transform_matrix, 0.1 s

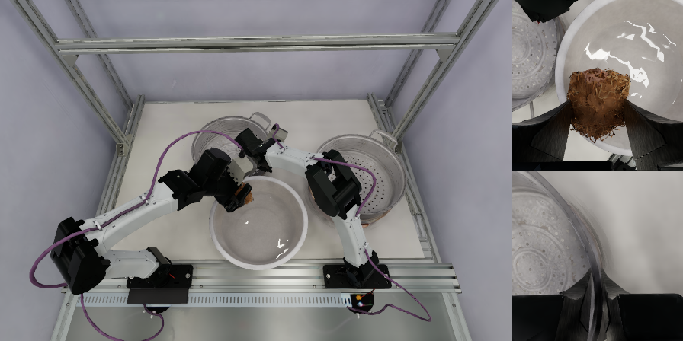R 402 -30 54, 62 -21 -76, -46 -88 -13, 9. L 217 64 163, 37 -56 -75, -82 -57 3, 65. Camera -165 -16 953, 51 2 -86, 1 -100 -2
right matrix: 0.640 -0.458 0.616 0.402 -0.431 -0.879 -0.205 -0.030 0.636 -0.134 -0.760 0.054; gripper: 0.009
left matrix: 0.444 -0.818 0.366 0.217 -0.601 -0.574 -0.556 0.064 0.665 0.027 -0.746 0.163; gripper: 0.065

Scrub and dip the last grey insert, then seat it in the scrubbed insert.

right matrix: 0.631 -0.466 0.620 0.411 -0.446 -0.872 -0.201 -0.027 0.635 -0.150 -0.758 0.058; gripper: 0.000
left matrix: 0.443 -0.812 0.379 0.191 -0.596 -0.583 -0.553 0.045 0.670 0.019 -0.742 0.155; gripper: 0.024
